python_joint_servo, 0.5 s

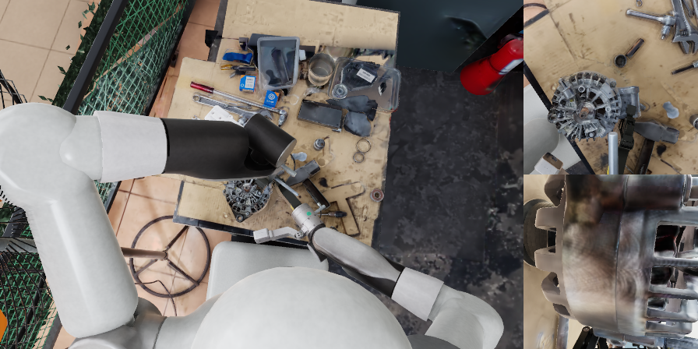R joints 23 34 -80 -91 -49 22 -10, 386 46 73, 69 66 -30, 22 20 95, 23. L joints -123 17 127 -104 127 -32 50, 340 46 261, -3 -4 -100, 87 -50 0, 8. Camera 159 43 1103, 21 3 -98, 14 -99 0
right.servo_j([0.396, 0.589, -1.391, -1.588, -0.853, 0.383, -0.180])
right.gripper.move(0.023)
left.servo_j([-2.141, 0.293, 2.213, -1.822, 2.219, -0.554, 0.869])
left.gripper.move(0.008)

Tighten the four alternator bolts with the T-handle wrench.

right.gripper.move(0.000)
left.servo_j([-2.221, 0.328, 2.151, -1.828, 2.091, -0.708, 0.892])
left.gripper.move(0.000)
